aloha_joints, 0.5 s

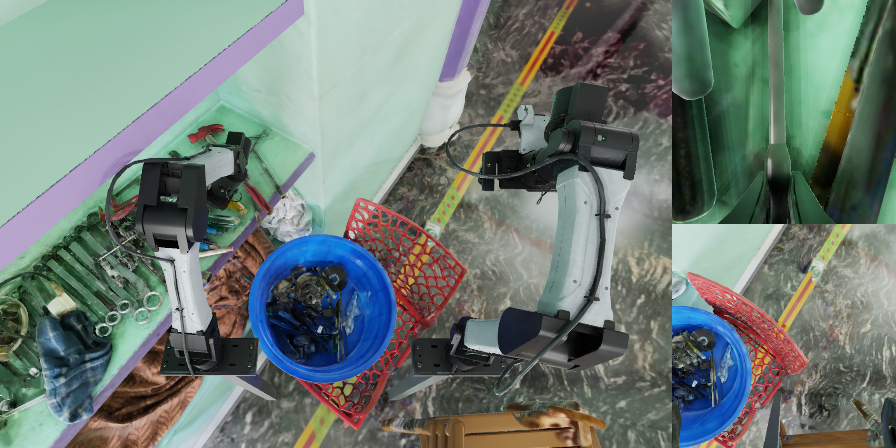R joints -13 76 99 -84 -6 -11, 273 -325 306, 47 0 -88, -1 -100 -1, 98. L joints -5 120 80 -44 -33 -77, 406 335 18, 13 53 -84, 96 -27 -2, 12. Camera -146 6 868, 49 -1 -87, 0 -100 1
[-0.086, 2.092, 1.393, -0.769, -0.573, -1.351, 0.12, -0.233, 1.335, 1.722, -1.473, -0.109, -0.193, 1.00]

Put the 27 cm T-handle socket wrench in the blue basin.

[-0.114, 2.160, 1.608, -0.940, -0.530, -1.388, 0.00, -0.233, 1.335, 1.722, -1.473, -0.109, -0.193, 1.00]
